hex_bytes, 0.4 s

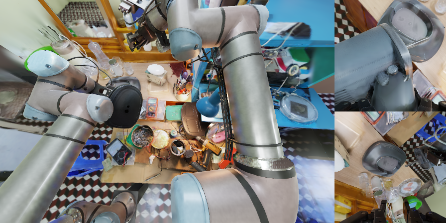R -149 274 438, -67 68 29, -62 -29 -73, 30. L -344 487 297, 0 98 21, 72 -14 68, 62. Camera 790, -1 91 41, 100 2 0

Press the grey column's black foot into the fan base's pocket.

800800800800800800A908CD81972F7C5915895C05
